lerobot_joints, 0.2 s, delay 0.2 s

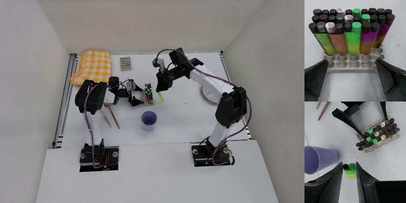R joints 28 102 90 -46 -42 -20, 313 -21 184, 2 78 -63, 87 -32 -37, 22. L joints -12 122 48 45 71 28, 360 74 27, 9 -98 -16, -100 -9 0, 90. Camera -153 38 917, 47 -3 -88, -4 -100 2
{"right_j1.pos": 28.0, "right_j2.pos": 102.3, "right_j3.pos": 89.7, "right_j4.pos": -45.8, "right_j5.pos": -41.7, "right_j6.pos": -20.0, "right_grip.pos": 23, "left_j1.pos": -11.9, "left_j2.pos": 121.9, "left_j3.pos": 48.4, "left_j4.pos": 44.8, "left_j5.pos": 70.9, "left_j6.pos": 28.0, "left_grip.pos": 94}

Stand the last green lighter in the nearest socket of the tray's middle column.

{"right_j1.pos": 31.1, "right_j2.pos": 99.6, "right_j3.pos": 84.1, "right_j4.pos": -27.5, "right_j5.pos": -53.2, "right_j6.pos": -30.3, "right_grip.pos": 7, "left_j1.pos": -12.1, "left_j2.pos": 122.4, "left_j3.pos": 48.2, "left_j4.pos": 43.0, "left_j5.pos": 68.9, "left_j6.pos": 28.7, "left_grip.pos": 93}
